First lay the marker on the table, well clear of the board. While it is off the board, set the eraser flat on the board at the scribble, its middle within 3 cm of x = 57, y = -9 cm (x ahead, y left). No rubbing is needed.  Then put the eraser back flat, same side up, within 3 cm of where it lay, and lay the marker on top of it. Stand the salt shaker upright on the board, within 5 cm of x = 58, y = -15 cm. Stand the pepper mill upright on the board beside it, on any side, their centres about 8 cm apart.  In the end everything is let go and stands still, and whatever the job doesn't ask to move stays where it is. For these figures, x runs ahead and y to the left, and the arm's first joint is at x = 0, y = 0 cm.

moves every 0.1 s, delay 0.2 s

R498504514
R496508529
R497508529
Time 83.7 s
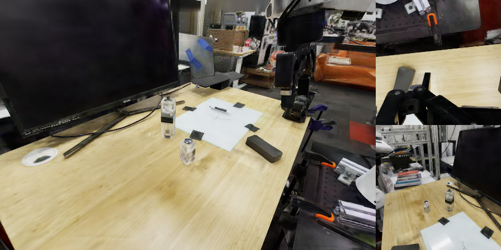C531 R557535341521596482428503431088e653434321

R496510538500498501500
R495511543501496502500
R494512549502495502500
R495509539501496501500
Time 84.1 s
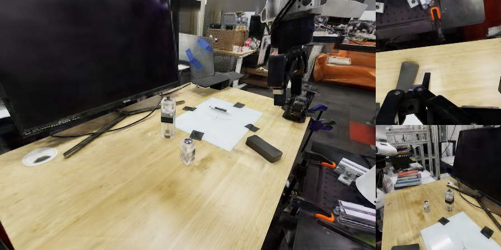C531 R557538348520596482427502431088e651434323

R495509540501496501500
R493509543502495502500
R491509549502495502500
R492507542501496502500
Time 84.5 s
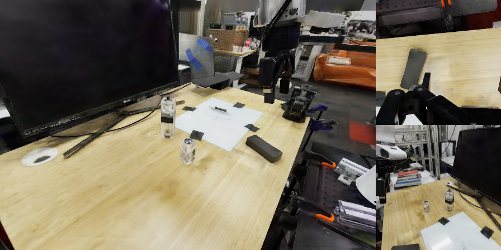C531 R556541358519597484429502430088e647433325

R492507543501496502500
R491508546502495502500
R491509550502494502500
R492507542501495501500
